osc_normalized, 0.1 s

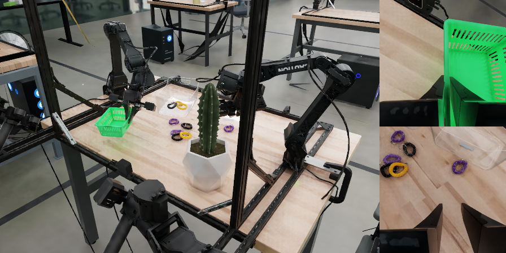R -22 -220 155, 35 45 -82, 80 -60 1, 24. L -221 150 98, -57 -13 -81, -47 87 18, 4. Camera -941 -711 695, 69 53 -50, 61 -80 0

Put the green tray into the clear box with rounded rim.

[0.000, 0.000, 0.000, 0.000, 0.000, 0.000, 0.41, 0.049, -0.081, 0.021, -0.006, -0.010, 0.066, 1.00]
